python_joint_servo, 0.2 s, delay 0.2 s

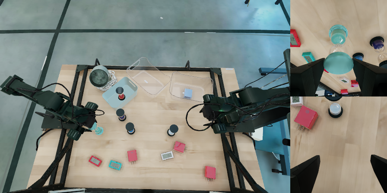R joints 11 50 50 -66 0 0, -29 -273 171, -7 41 -91, 99 15 0, 65. L joints -21 48 43 -61 0 1, -71 289 142, -16 -38 -91, 92 -39 0, 46. Camera -262 24 935, 41 0 -91, 2 -100 1
right.servo_j([0.184, 0.867, 0.878, -1.156, -0.002, 0.000])
right.gripper.move(0.065)
left.servo_j([-0.366, 0.832, 0.747, -1.065, 0.004, 0.013])
left.gripper.move(0.046)

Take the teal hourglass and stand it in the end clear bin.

right.gripper.move(0.066)
left.servo_j([-0.319, 0.821, 0.756, -1.044, 0.014, 0.018])
left.gripper.move(0.000)
